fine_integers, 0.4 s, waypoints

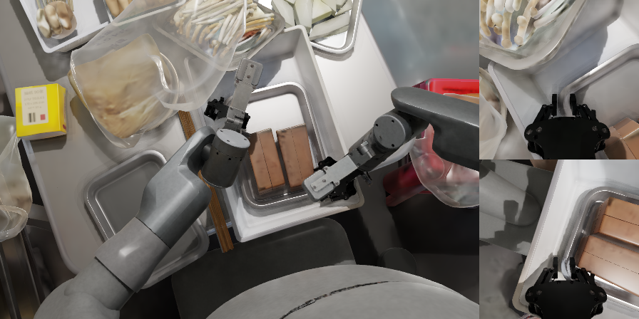R 244 -153 34, -20 47 -86, 95 31 -5, 20. L 468 -20 33, 56 -17 -81, -54 -81 -21, 22. Camera 175 42 1088, 17 -5 -98, -29 -96 0
24403,-15319,3402,-15724,-21328,-3717,2023,46843,-2019,3308,-28101,9504,-9662,2212

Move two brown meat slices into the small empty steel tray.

24441,-15263,8011,-16127,-21048,-3879,2034,44462,-2472,8174,-28126,9491,-9572,2118
